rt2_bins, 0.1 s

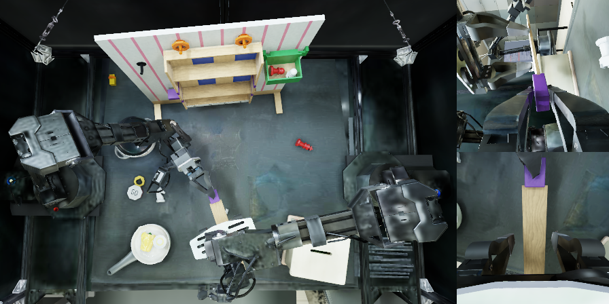R -111 2 143, -2 -1 -100, 34 -94 0, 52. L -25 33 116, -85 -53 -1, 2 -2 -100, 13. Camera 15 -2 855, 11 -1 -99, 0 -100 1

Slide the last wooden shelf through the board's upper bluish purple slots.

0 128 128 130 128 128 128 27 128 128 128 128 128 128 255
